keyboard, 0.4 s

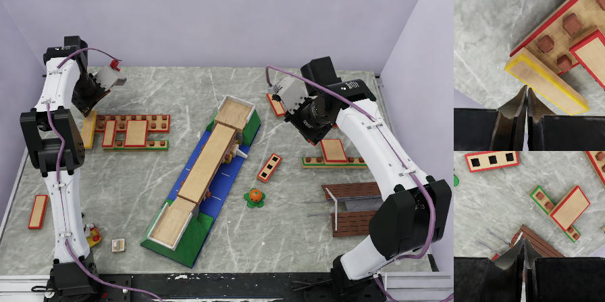R 223 772 518, -15 92 36, 65 -18 73, 0. L -390 909 688, 1 98 20, 70 13 -70, 0. Camera 974, 3 85 52, 100 -3 0

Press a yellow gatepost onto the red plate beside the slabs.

-
